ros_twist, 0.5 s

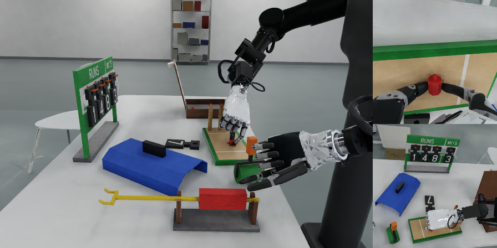R 365 43 23, 20 18 -96, -20 97 14, 14, tips -1 108 196, -2 157 203, -11 117 143, -31 122 144, -48 130 145. L 355 354 83, 79 32 -52, 9 -90 -42, 69, tips 25 85 198, 27 179 208, 31 119 145, 49 121 142, 66 128 140. Camera 427 808 370, 10 -93 -36, -99 -11 1

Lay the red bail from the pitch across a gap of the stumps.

right_twist: {linear: {x: 0.024, y: -0.041, z: 0.172}, angular: {x: -0.14, y: -0.02, z: 0.00}}
right_gripper: {position: 0.005}
right_thumb: {thumb_x: 0.000, thumb_y: 0.000, thumb_z: 0.000}
right_index: {index_x: 0.000, index_y: 0.000, index_z: 0.000}
right_middle: {middle_x: 0.000, middle_y: 0.000, middle_z: 0.000}
right_ring: {ring_x: 0.000, ring_y: 0.000, ring_z: 0.000}
right_little: {little_x: 0.000, little_y: 0.000, little_z: 0.000}
left_twist: {linear: {x: 0.000, y: 0.000, z: 0.000}, angular: {x: 0.00, y: 0.00, z: 0.00}}
left_gripper: {position: 0.072}
left_thumb: {thumb_x: 0.000, thumb_y: 0.000, thumb_z: 0.000}
left_index: {index_x: 0.000, index_y: 0.000, index_z: 0.000}
left_middle: {middle_x: 0.000, middle_y: 0.000, middle_z: 0.000}
left_ring: {ring_x: 0.000, ring_y: 0.000, ring_z: 0.000}
left_little: {little_x: 0.000, little_y: 0.000, little_z: 0.000}
